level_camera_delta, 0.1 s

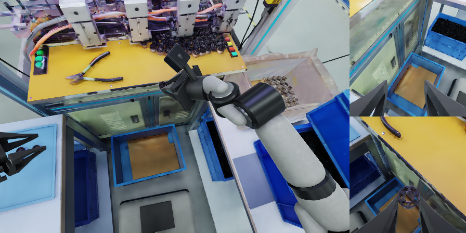R 13 387 253, -68 62 39, 50 1 87, 24. L -330 453 101, 62 54 57, 68 0 -74, 42. Camera 652, 8 92 39, 100 -9 0

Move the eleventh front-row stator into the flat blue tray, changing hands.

R474499477500487499495 L527479511500513499499
